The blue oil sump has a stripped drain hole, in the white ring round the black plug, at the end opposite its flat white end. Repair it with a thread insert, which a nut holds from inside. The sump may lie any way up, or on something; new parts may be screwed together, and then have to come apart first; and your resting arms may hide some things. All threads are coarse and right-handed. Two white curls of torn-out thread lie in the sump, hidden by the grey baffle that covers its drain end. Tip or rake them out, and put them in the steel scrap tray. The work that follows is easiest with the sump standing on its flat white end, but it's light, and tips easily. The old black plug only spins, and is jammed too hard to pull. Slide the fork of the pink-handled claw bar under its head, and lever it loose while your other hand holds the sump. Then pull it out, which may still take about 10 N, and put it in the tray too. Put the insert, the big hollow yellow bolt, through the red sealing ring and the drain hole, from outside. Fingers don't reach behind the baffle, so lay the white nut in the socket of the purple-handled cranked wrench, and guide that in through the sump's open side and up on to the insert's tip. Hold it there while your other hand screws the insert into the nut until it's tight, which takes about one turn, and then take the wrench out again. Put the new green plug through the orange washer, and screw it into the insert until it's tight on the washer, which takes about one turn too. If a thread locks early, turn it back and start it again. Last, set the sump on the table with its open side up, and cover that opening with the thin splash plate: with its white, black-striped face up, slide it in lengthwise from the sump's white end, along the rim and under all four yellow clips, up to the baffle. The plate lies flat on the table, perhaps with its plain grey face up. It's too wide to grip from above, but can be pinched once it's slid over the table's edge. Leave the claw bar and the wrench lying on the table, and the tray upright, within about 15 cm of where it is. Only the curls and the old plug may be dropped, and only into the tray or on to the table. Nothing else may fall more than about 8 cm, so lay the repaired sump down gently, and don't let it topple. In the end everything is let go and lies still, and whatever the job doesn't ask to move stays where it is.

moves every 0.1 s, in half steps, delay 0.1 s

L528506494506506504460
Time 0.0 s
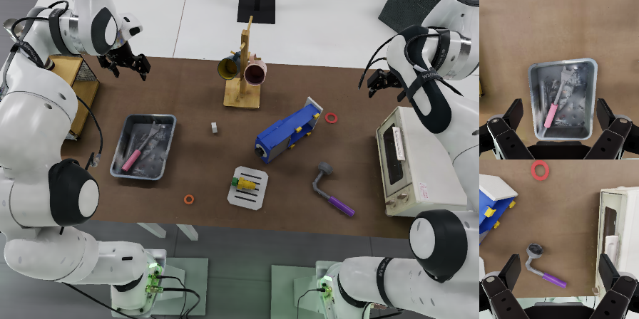C566 R613683381496600502599504486087e602622260 L409690404497600505599503488087e406625281

L557512489512512505460
L561514486512512507460
L573516476515514509460
L574514469519514511464
L582516467521514513474
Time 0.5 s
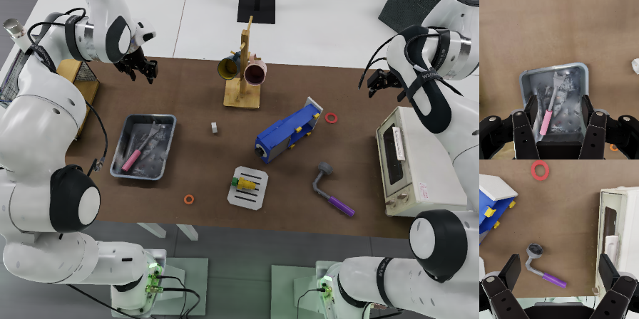C566 R613683381496600502599504486087e602622260 L420693404496599511598506480046e407624278

L560512468519510511484
L562512466519512511494
L564512468521512511500
L574516467523514511500
L560512470517510509500
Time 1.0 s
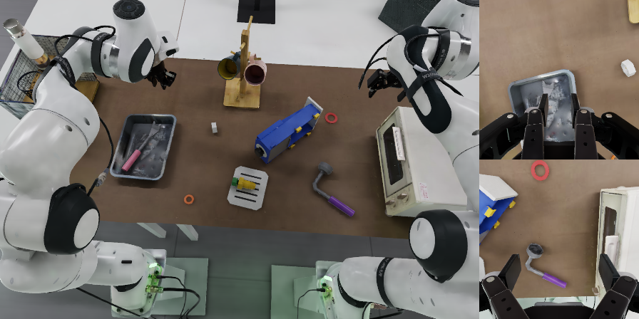C566 R613683381496600502599504486087e602622260 L434696401492597522595514472030e409623271

L562514470517512509500
L564512472519512511500
L577514473523514511500
L561512474519510509500
L564512472519512509500
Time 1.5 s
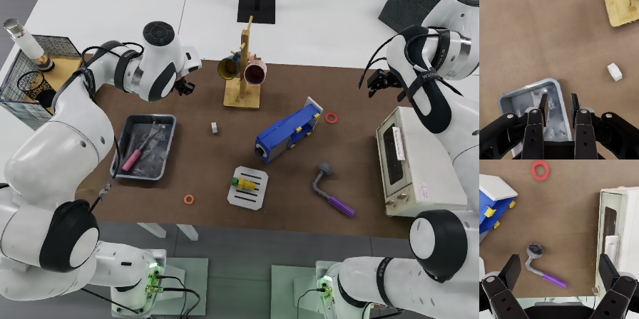C566 R613683381496600502599504486087e602622260 L449699398490594532591522465030e411622266

L565512474521512509500
L575512473523514511500
L561510474519510509500
L565510474518512507500
L567510476520514507500
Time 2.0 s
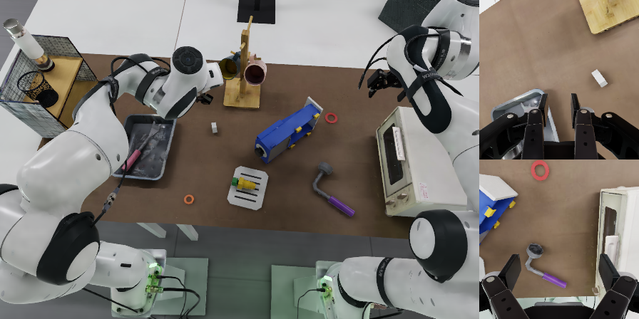C566 R613683381496600502599504486087e602622260 L462702394488590542586530460030e413622264

L577512475523516509500
L559510478518510507500
L565510476518512507500
L571510480518512507500
L583514481521516509500
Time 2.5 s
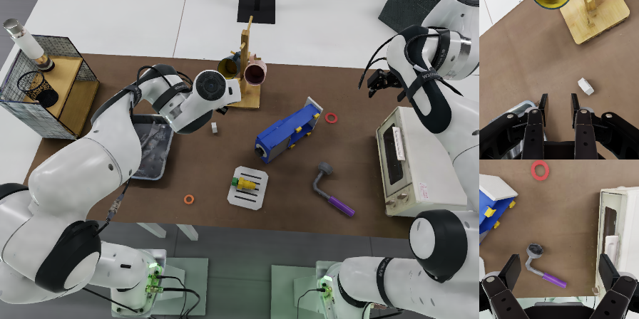C566 R613683381496600502599504486087e602622260 L475704391488584553581539456030e414622263

L569514484516512505500
L573518486516512505500
L577518487518514505500
L589518485520516507500
L573516488514512505500
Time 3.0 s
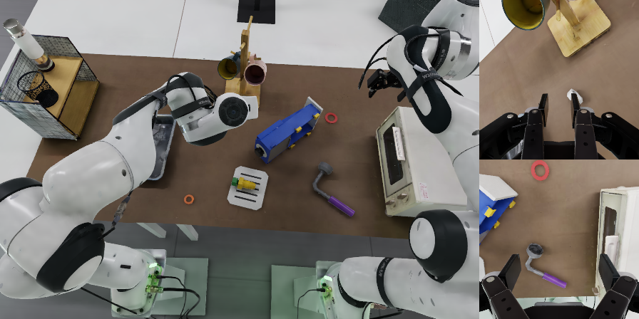C566 R613683381496600502599504486087e602622260 L488707388488577563574549453030e417623265

L579514487514512505500
L584508493516512507500
L596508492521514511500
L578506493517510509500
L582506493517508509500
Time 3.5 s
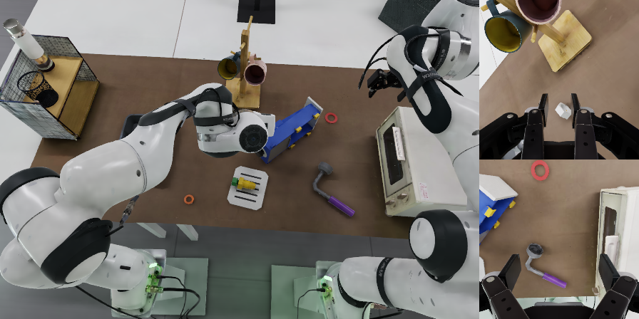C566 R613683381496600502599504486087e602622260 L502710384491569571565558452030e420624270

L586504495519508511500
L596504496521510513500
L580504497517508509500
L586506495517508511500
L588504497519508513500
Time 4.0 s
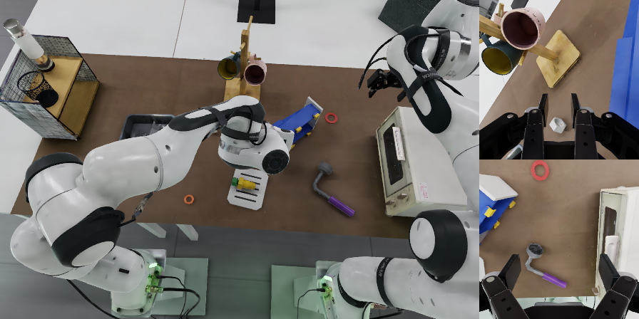C566 R613683381496600502599504486087e602622260 L515712381491561579557568454030e425627278

L600502496523508517500
L584504495517506511500
L588506495517506513500
L590504497519508515500
L600502496523508519500
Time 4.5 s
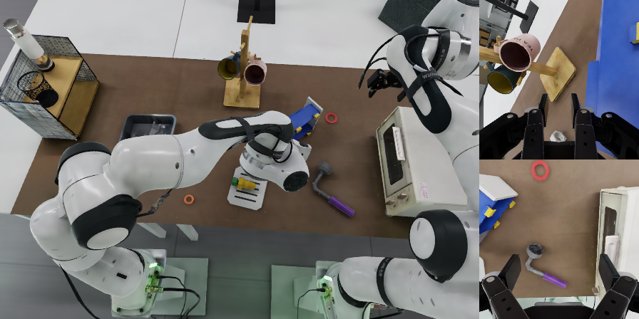C566 R613683381496600502599504486087e602622260 L529713379491549586546579460030e432632286

L580502497517506513500
L584506497519506513500
L586504499521506517500
L596502498523508521500
L608504493526508525500
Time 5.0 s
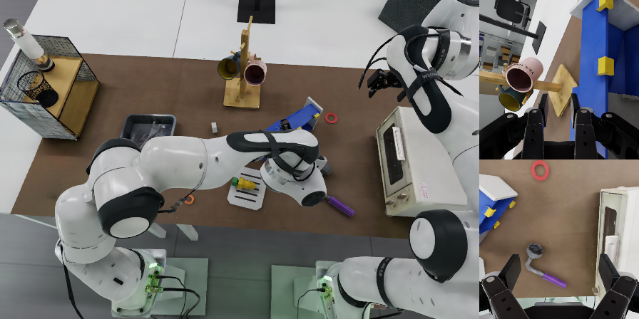C566 R613683381496600502599504486087e602622260 L544714376492537593535588468030e443640291

L612504491528508528500
L602504496526506526500
L602504498528506530500
L602504500530504532500
L580502503524502527500
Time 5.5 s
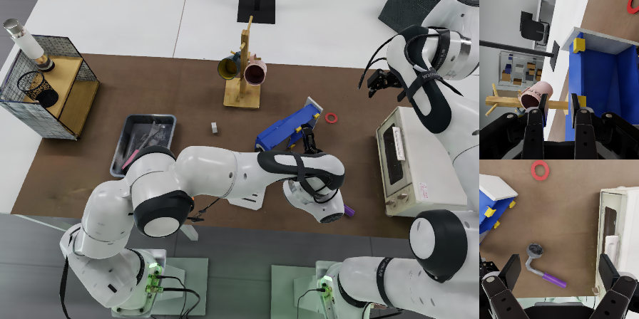C566 R613683381496600502599504486087e602622260 L561715373494519598518597482030e456652293

L550526505524500525500
L521542511521498523500
L505548514521498521500
L495540520515498517500
L493526522511500511500
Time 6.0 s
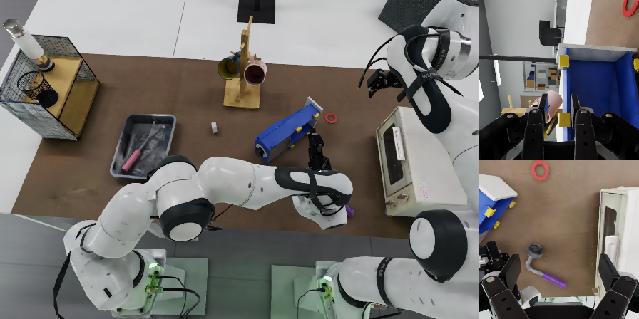C566 R613683381496600502599504486087e602622260 L565724374493507600505600494030e465661293

L493510522508500506500
L495500522506500504500
L495498518
L497502516
L497506514
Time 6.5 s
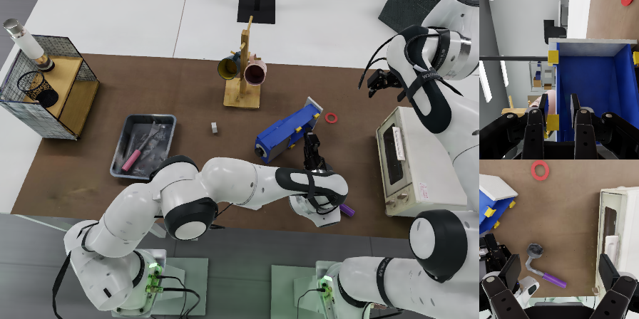C566 R613683381496600502599504486087e602622260 L563726377492504600502600496030e466664294

L497508514504502502500
L497508514
L501506510
L502504506
L504500504
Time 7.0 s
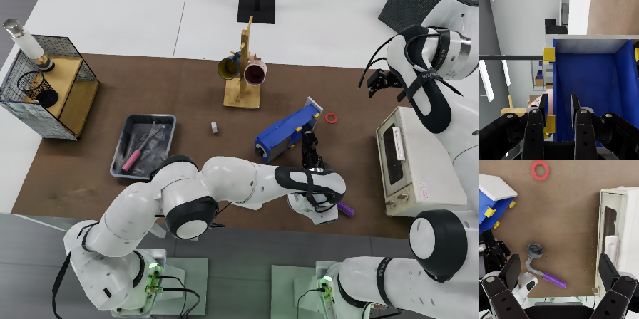C566 R613683381496600502599504486087e602622260 L562728379492503600501600497030e466664295

L504498502
L504498502
L504498502
hold
hold
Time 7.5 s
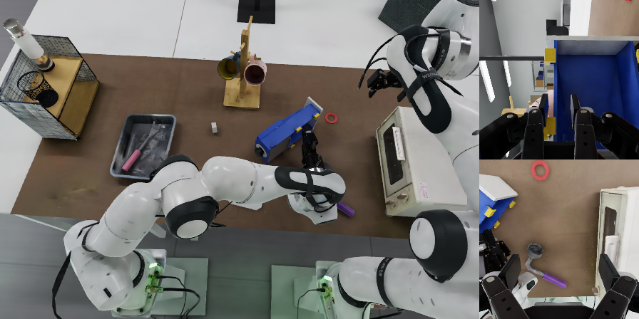C566 R613683381496600502599504486087e602622260 L562727380492502600501600498030e466665295

hold
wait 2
L499500518
L498500534
L497500546
L498498540
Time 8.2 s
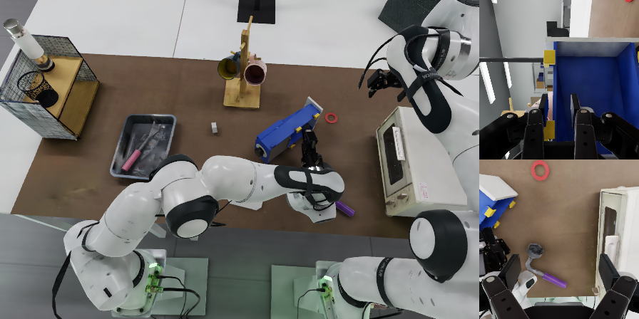C566 R613683381496600502599504486087e602622260 L562728383494502600501600498030e465665296

L502498536
L506496530
L508498528
L510498525
L510500525
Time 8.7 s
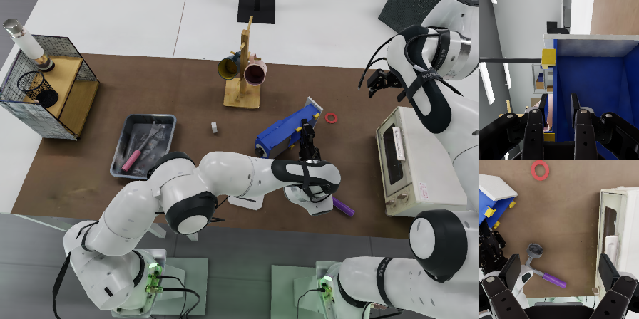C566 R613683381496600502599504486087e602622260 L561727388494502600502600498030e464665297

L510500527
L508500528
L507500524
L507498518
L509498511
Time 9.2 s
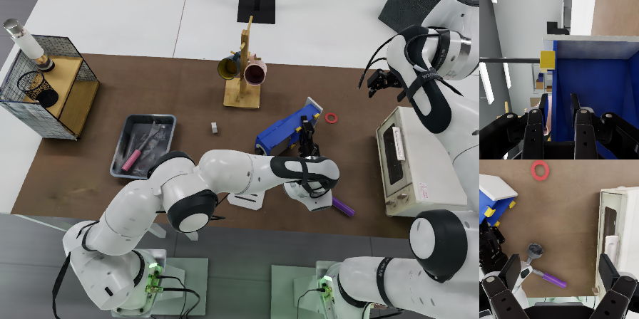C566 R613683381496600502599504486087e602622260 L561728391494502600502600498030e464666298

L508498508
L508498508
L508498506
L508498506
L506500504
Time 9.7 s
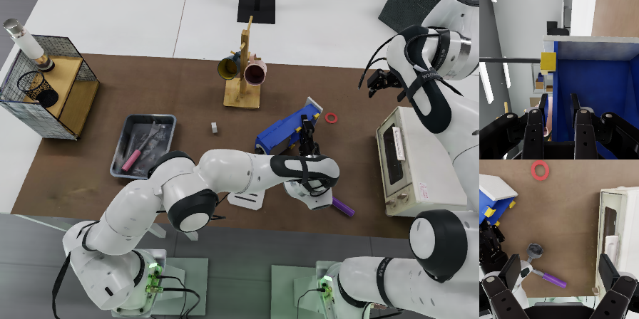C566 R613683381496600502599504486087e602622260 L561727392493502600502600498030e465667299

L506500500
L504500498
L502500496
L500500496
hold
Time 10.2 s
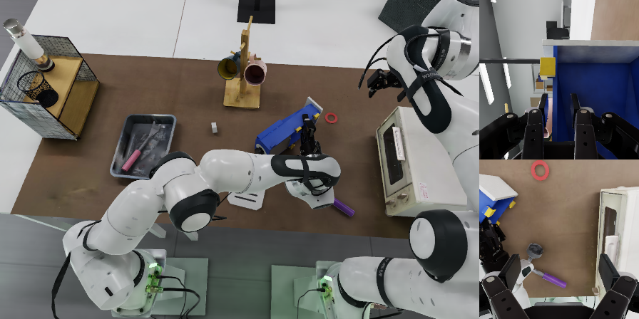C566 R613683381496600502599504486087e602622260 L562727392493502600501600498030e465668299

hold
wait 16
L500500498498500500470
L500500498498500500470
L500500500500500500472
L500498500500500500482
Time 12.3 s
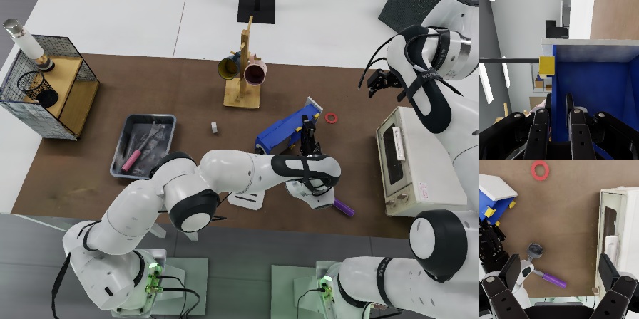C566 R613683381496600502599504486087e602622260 L562726392492502600502600498008e465668299

L500506500498502500492
L500508500498502502493
L500508500498502502493
L500508500498502502493
L500508500
L500508500
L500508500
L500508500
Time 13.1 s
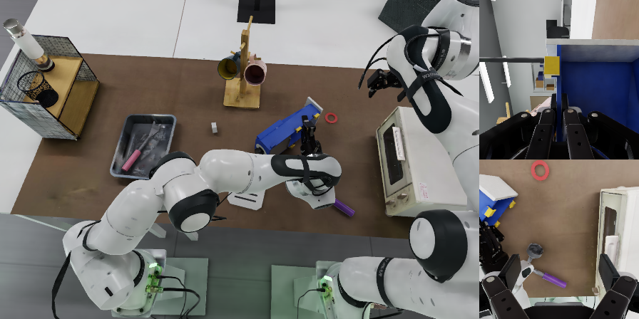C566 R613683381496600502599504486087e602622260 L562726392492502600501600498006e464666299

L500508500
L500508500
L500508500
L500508500
L500508500
L500508500
L500508500
L500508500
L500478500
L500446500
L482420493491498491493
L463392488483494483493
L445382477476492473493
L432376472476490467493
L420376471476488463493
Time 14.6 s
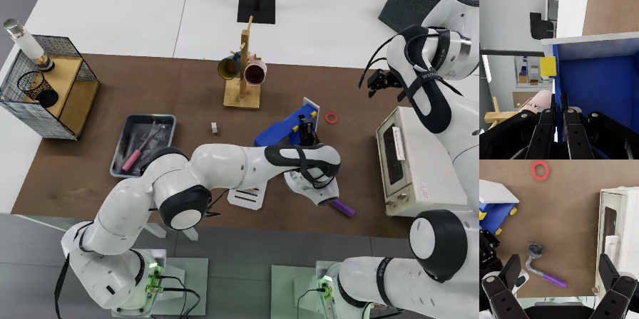C566 R613683381496600502599504486087e602622260 L556722390488520597512598481006e458658298

L414384469478488461493
L408392470475486459493
L404394472476486461493
L425406481486490471493
L423408485489490477493
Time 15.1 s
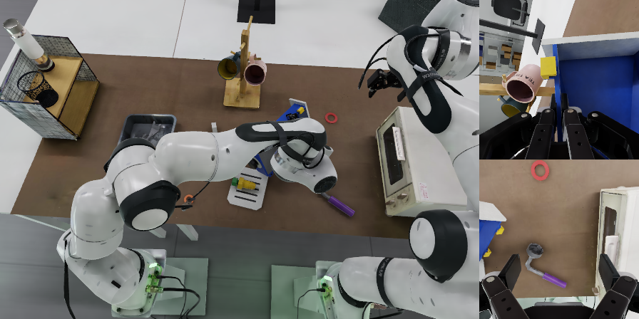C566 R613683381496600502599504486087e602622260 L542713385486545588534586462006e444642294

L419412483489490479493
L417416483485490479493
L407414488487492487493
L399410492488496495493
L395412494488498501493
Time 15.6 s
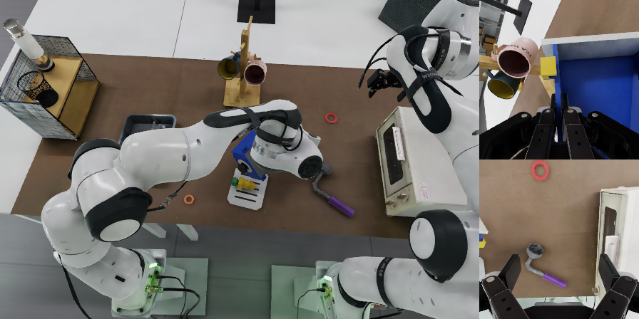C566 R613683381496600502599504486087e602622260 L527710382486560579544575451006e432632287

L422418497494500500493
L422422499496502506493
L420428501497504512493
L410434503493506516493
L428432508497504512493
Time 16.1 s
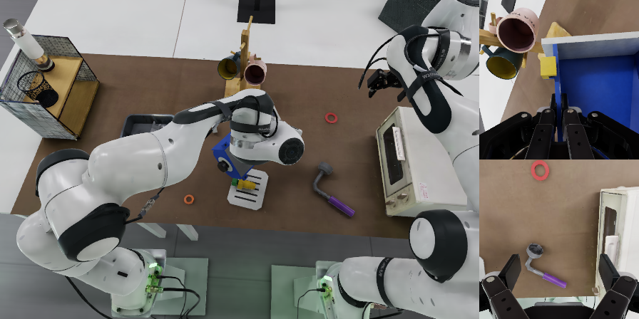C566 R613683381496600502599504486087e602622260 L511708381481567572539572443006e425627278

L423432513497506514493
L421432511497508514493
L410434509493508518493
L428432510497508514493
L426432510497508514493
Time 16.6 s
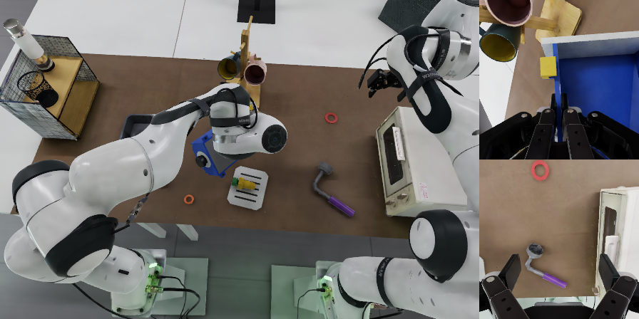C566 R613683381496600502599504486087e602622260 L496708381475572565530570435006e420624271

L425434511495510514493
L412438509491510517493
L430436510495508514493
L426438510495508514493
L425440511493510514493
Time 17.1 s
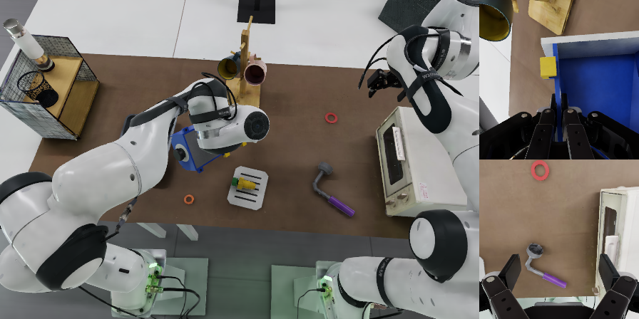C566 R613683381496600502599504486087e602622260 L481708382470575559521565427006e417623265

L414444509491512517493
L430442510495510514493
L426442510493510514493
L424444509491512515493
L414448509487512517493
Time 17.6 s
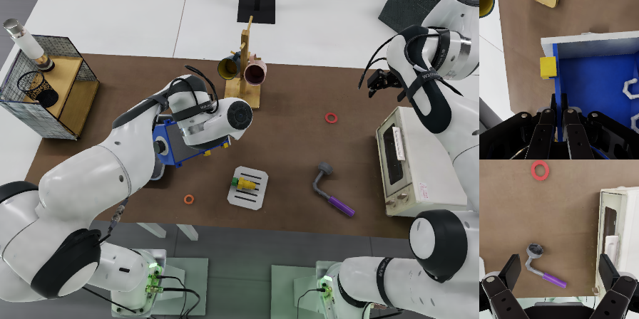C566 R613683381496600502599504486087e602622260 L467709383466578552512559420006e415622262

L430446510493510514493
L426448510491510515493
L422450509489510515493
L412454507487512517493
L428450508491510515493
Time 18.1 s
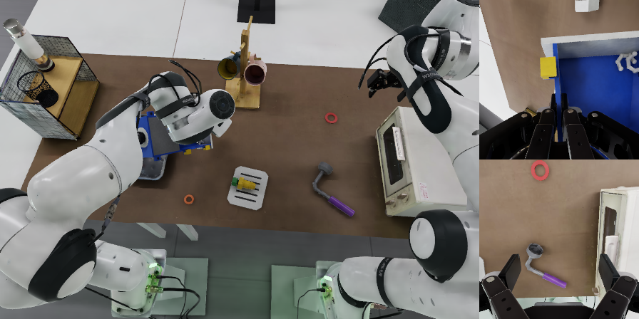C566 R613683381496600502599504486087e602622260 L452711384462581545504550413006e413622260

L424452507489510515493
L422452507487510517493
L410456505485512519493
L426452506489508515493
L422454507487508515493
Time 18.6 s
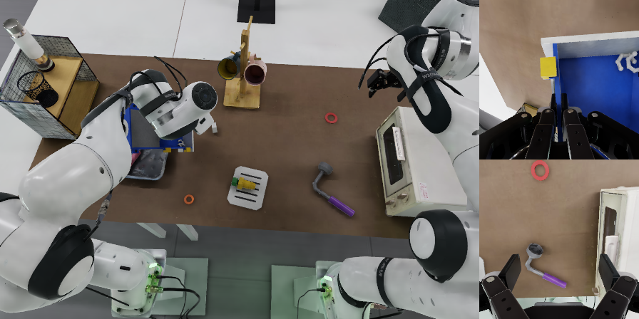C566 R613683381496600502599504486087e602622260 L438714384458582538496540408006e411622260

L420456507485510515493
L410458507483512517493
L426456506487510515493
L422458507485510515493
L420462509483510515493
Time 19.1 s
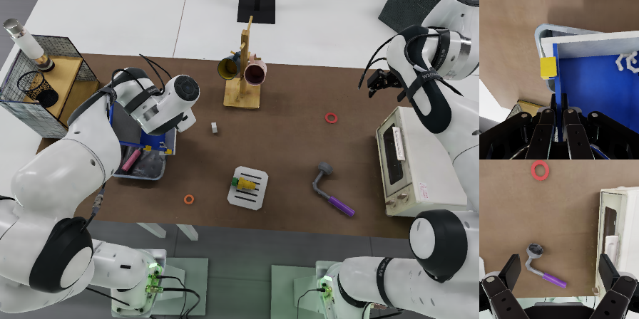C566 R613683381496600502599504486087e602622260 L423716384454584530489528405006e409622260

L410464509481512517493
L429462512485510515493
L425466515485510515493
L421468517483510515493
L409472520479512517493
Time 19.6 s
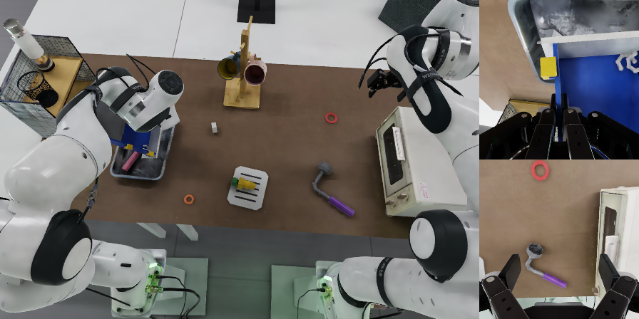C566 R613683381496600502599504486087e602622260 L410720384451585522483515403006e408622262

L425466521485510517493
L419466523485510517493
L415466525483512519493
L423462527485510519493
L447456525494508526493
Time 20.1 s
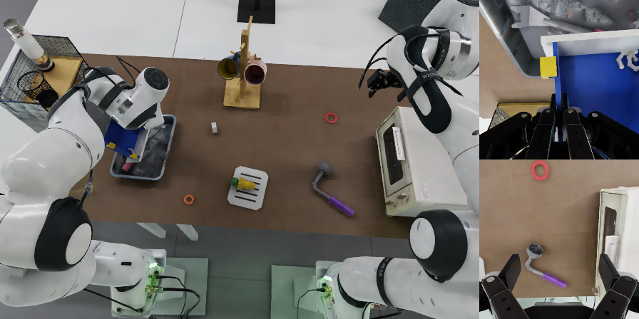C566 R613683381496600502599504486087e602622260 L396724383449585513478502403006e407622265

L475450526502504532493
L501444524509504542493
L515442523513502547493
L521442521517500553493
L521444521519500553493
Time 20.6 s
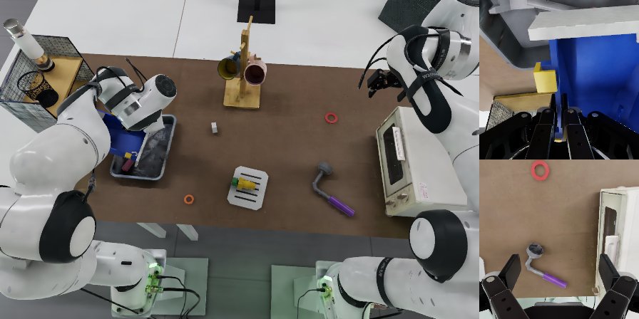C566 R613683381496600502599504486087e602622260 L395725382434574515475497403006e409623269

L521444523521500553493
L519442523521500553493
L517442523521500555494
L520442525521500555494
L522442527521500555494
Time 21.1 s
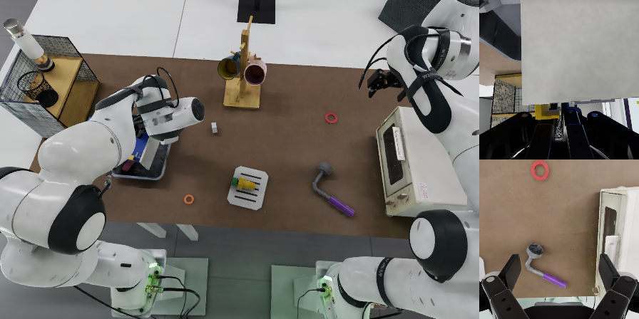C566 R613683381496600502599504486087e602622260 L398726380417552520475497403006e413624277

L526440528523500553494
L530440532523500553494
L534440532523500555494
L536442532523500555494
L538444532523500555494
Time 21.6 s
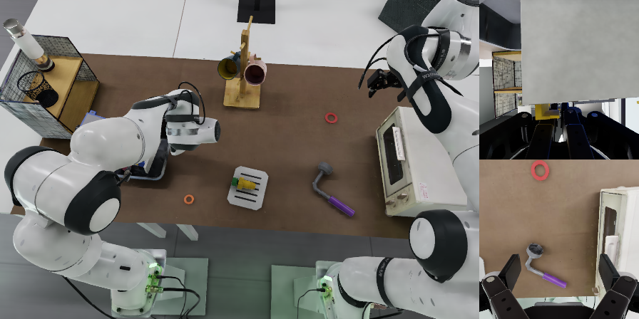C566 R613683381496600502599504486087e602622260 L401727379406526523476498403006e418629288

L534444532519502543494
L532442532518502539494
L532438530518500539494
L532434528520500539494
L536436526521500541494
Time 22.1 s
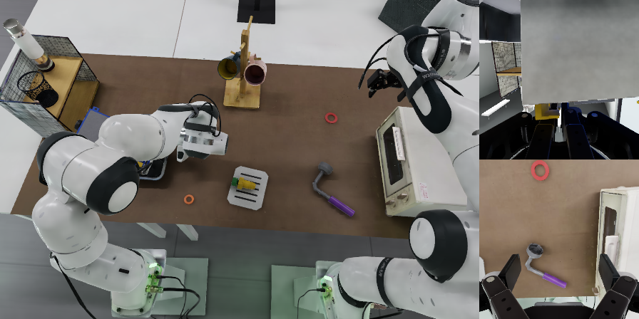C566 R613683381496600502599504486087e602622260 L404728379403507524475498403006e423635298

L538440524521502543494
L534440524518500537494
L530442524516500529494
L524440527513500521494
L522438525513500515494
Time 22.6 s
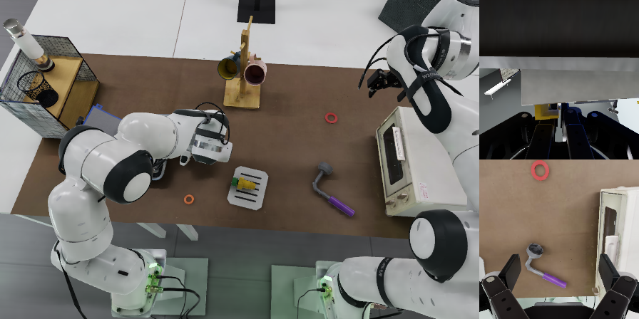C566 R613683381496600502599504486087e602622260 L406729379403493525475497403006e427640305

L520436525515500513494
L519436523515502513494
L517444519511500511494
L513460509507500510494
L504478502502498506494
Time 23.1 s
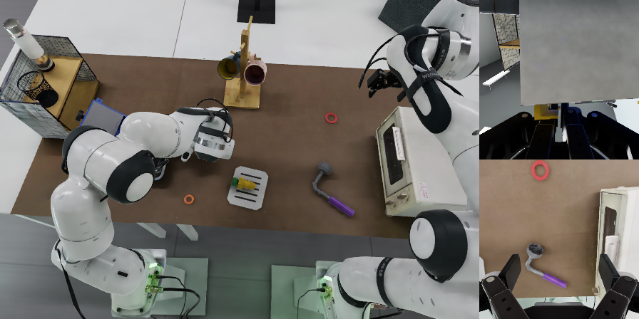C566 R613683381496600502599504486087e602622260 L409722382404488525475503403006e428641305

L498492500
L494500498
L496502500
hold
hold
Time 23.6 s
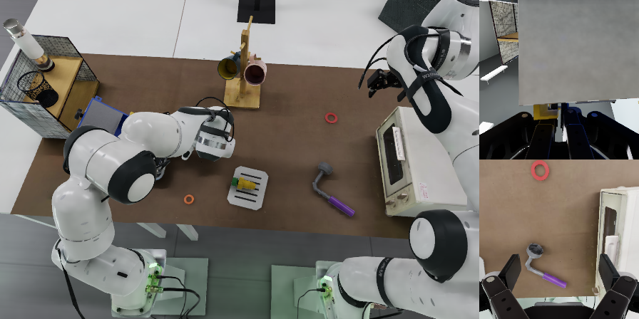C566 R613683381496600502599504486087e602622260 L408721382404486524475503403006e429641305

hold
hold
L502508506496498496494
L505516512492494492494
L505524516489490489494
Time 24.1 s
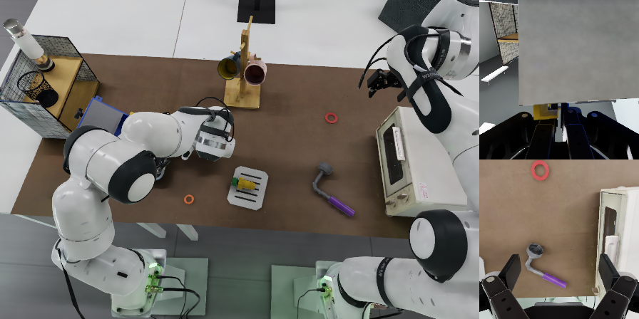C566 R613683381496600502599504486087e602622260 L409721382404486524476501403006e429642305

L505534518487488487494
L503542518487486483494
L503546516487484481494
L501546514487484479494
L499544512489486477494
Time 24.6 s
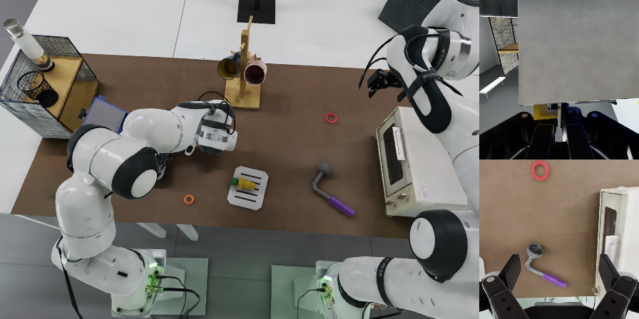C566 R613683381496600502599504486087e602622260 L410724386402493519482495402006e429643308

L497542510490488475494
L494540506492490474494
L494538502494492474494
L494536500496492474494
L492532498496494474494
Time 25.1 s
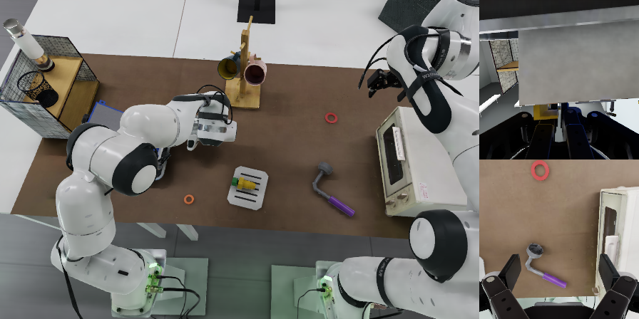C566 R613683381496600502599504486087e602622260 L408729388401504514486492401006e428644310

L492528498496494474494
L490522497496496474494
L490516495498496474494
L490518495498498474494
L490518493498498474494
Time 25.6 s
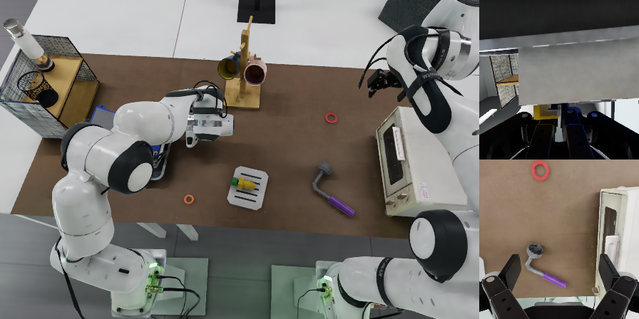C566 R613683381496600502599504486087e602622260 L406733389402514511488492401006e425643309

L489520489499500476494
L489520487499500476494
L493518484499502480494
L495514482499502484494
L499512482501502488494
